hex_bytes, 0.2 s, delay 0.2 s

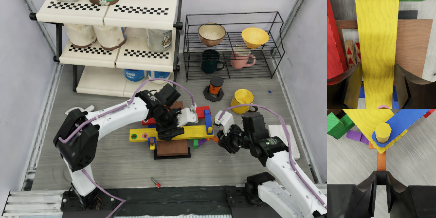R 216 864 390, -54 69 48, 62 -6 78, 14. L 15 859 429, 47 88 2, 4 0 -100, 50. Camera 953, -1 85 53, 100 1 0

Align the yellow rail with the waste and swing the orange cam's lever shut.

7FC80080181D7FE7EDFEA80080080080A80380DEC2
